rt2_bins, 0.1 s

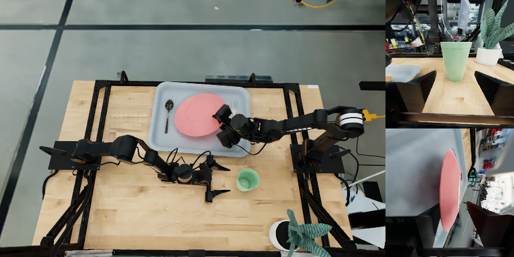R 144 -82 101, 54 64 -54, 34 42 84, 48. L -97 -121 52, -5 -100 -4, -100 5 0, 77. Camera -305 26 1031, 40 -1 -91, 1 -100 1

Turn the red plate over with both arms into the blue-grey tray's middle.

0 128 128 119 118 136 128 36 128 128 128 128 128 128 0
